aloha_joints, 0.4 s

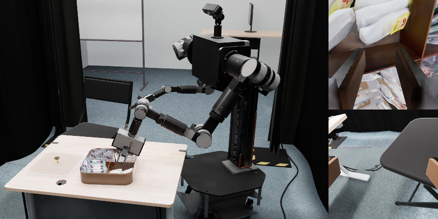R joints 67 -79 -76 -115 33 27 1, 473 -462 65, 93 1 -36, -11 -94 -32, 74. L joints -122 -97 108 -85 -13 96 -89, 729 291 69, 29 -27 -92, 85 -37 37, 26. Torso joints 474. Base. Camera 1047 1793 894, -32 -88 -34, -94 34 0
[-2.132, -1.699, 1.893, -1.492, -0.220, 1.681, -1.556, 0.35, 1.172, -1.383, -1.332, -2.005, 0.571, 0.469, 0.025, 1.00, 0.474, 0.000, 0.000, 0.000]

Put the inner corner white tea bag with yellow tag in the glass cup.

[-2.108, -1.699, 1.895, -1.467, -0.215, 1.635, -1.547, 0.33, 1.172, -1.383, -1.332, -2.005, 0.571, 0.469, 0.025, 1.00, 0.474, 0.000, 0.000, 0.000]
